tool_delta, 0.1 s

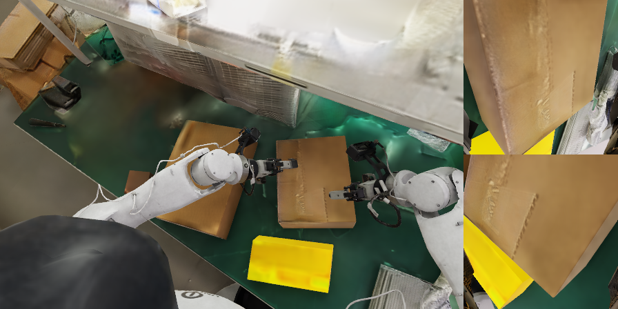R 113 847 260, -63 73 28, 77 52 36, 120. L -58 843 335, 66 72 22, 75 -66 -7, 120. Camera 1008, -22 88 42, 97 24 0

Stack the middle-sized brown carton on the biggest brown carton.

R504505502501501499500 L506500505500501500500
